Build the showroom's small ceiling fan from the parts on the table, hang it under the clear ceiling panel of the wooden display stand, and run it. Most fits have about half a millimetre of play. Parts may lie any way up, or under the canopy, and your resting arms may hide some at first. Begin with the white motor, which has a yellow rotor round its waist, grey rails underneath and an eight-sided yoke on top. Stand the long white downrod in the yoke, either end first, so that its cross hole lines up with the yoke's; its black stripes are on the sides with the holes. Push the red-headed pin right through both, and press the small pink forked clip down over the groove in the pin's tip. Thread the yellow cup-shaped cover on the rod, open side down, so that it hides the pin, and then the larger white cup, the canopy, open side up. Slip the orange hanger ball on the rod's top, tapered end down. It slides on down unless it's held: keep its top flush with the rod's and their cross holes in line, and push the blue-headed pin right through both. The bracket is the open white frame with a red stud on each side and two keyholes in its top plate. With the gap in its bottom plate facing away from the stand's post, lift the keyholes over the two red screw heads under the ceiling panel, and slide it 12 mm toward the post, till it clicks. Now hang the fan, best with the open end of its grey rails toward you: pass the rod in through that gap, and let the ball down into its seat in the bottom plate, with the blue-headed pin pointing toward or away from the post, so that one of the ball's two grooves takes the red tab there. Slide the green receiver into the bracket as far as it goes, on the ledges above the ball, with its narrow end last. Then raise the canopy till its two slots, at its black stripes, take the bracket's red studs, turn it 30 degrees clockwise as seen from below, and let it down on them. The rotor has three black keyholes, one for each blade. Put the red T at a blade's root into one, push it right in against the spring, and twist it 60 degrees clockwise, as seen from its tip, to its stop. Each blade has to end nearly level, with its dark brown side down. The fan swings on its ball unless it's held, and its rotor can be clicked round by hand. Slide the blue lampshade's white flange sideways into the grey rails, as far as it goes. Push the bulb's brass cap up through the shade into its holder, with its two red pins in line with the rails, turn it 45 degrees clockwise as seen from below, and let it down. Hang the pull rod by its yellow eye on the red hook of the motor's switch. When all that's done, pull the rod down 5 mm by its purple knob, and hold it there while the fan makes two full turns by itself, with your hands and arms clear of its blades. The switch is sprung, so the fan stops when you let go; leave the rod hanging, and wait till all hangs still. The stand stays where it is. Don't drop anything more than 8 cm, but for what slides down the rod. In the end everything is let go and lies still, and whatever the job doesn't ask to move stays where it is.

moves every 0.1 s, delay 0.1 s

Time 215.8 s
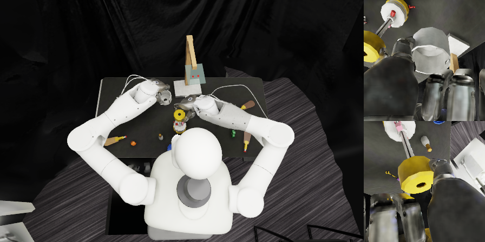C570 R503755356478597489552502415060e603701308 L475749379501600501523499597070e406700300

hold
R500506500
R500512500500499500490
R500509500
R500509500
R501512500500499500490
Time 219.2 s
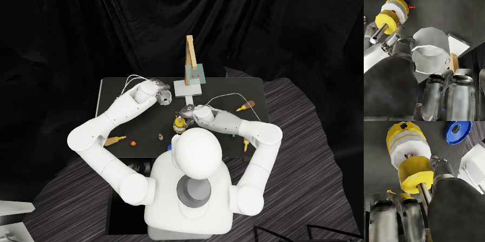C570 R503784356478597488554502416060e600714310 L475749379501600501523499597069e406700300

R500504500
R499504499
R499504499
R500503500
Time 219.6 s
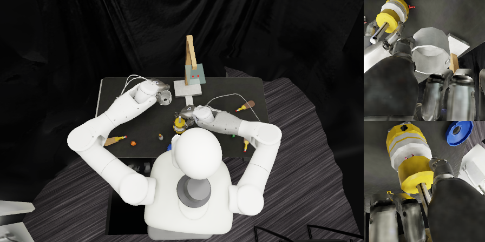C570 R503786356478597488554502416060e599715311 L475749379501600501523499597069e406700300

R500503500
R500504500
R500504500
R499504500
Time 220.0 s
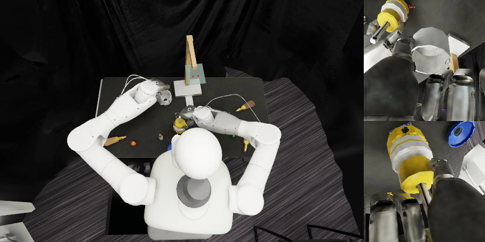C570 R503787356478597488554502416060e599716311 L475749379501600501523499597069e406700300

R499503500
hold
hold
hold
